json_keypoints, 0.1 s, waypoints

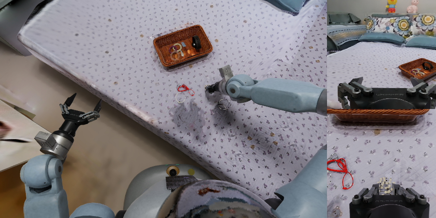R 547 -213 21, 42 16 -89, 35 -94 0, 29. L 419 318 264, 92 -29 -26, -29 -96 3, 104. Camera 123 46 926, 33 -2 -94, -5 -100 0
{"right": {"points": [496.3, -232.1, 128.1, 538.3, -190.4, 20.9, 555.5, -236.2, 21.0]}, "left": {"points": [308.6, 352.7, 295.2, 400.9, 258.8, 265.5, 437.1, 376.9, 262.0]}}

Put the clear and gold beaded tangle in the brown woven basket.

{"right": {"points": [495.7, -232.0, 167.9, 543.5, -203.9, 61.0, 550.3, -222.7, 61.0]}}
